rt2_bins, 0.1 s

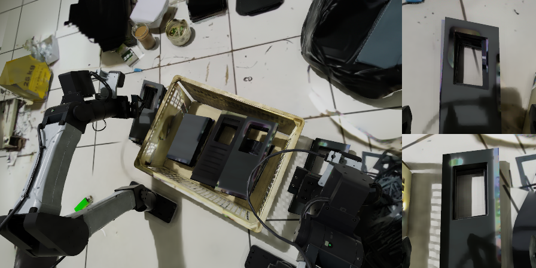R 271 -231 139, 48 0 -87, 1 -100 0, 97. L 278 367 167, 46 14 -88, 26 -97 -2, 97. Camera 198 -131 756, 11 36 -93, 39 -87 -29

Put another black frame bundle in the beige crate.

0 128 128 128 128 128 128 0 128 128 126 128 128 127 1
